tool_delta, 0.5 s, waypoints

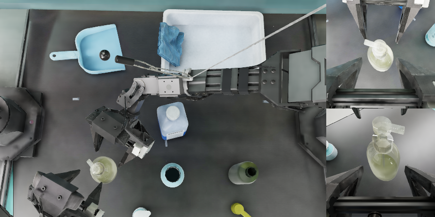R -137 712 74, -44 59 -67, -83 1 56, 64. L -172 657 14, 32 71 63, 88 1 -47, 52. Camera 803, -1 97 26, 100 1 0

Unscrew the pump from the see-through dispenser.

R500500500500500500501 L503503542501500500499
